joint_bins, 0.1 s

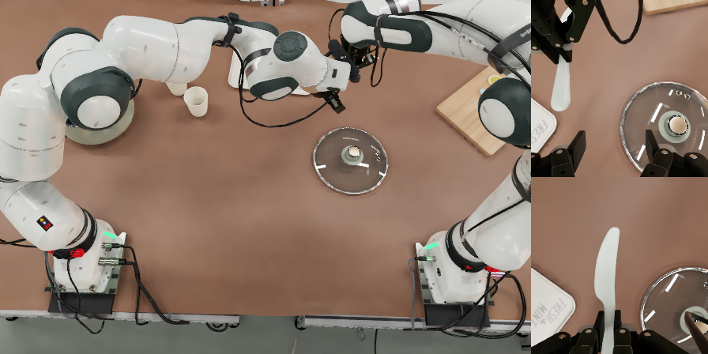R joints 56 12 -27 -113 6 123 82, 509 -230 218, -1 -2 -100, -83 -55 2, 14. L joints -41 32 -22 -97 26 155 -17, 389 -168 221, 25 -43 -87, -88 -48 -1, 66. Camera -297 24 1180, 41 0 -91, 3 -100 2

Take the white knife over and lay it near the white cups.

128 128 128 128 128 128 128 0 132 125 128 124 127 134 128 189
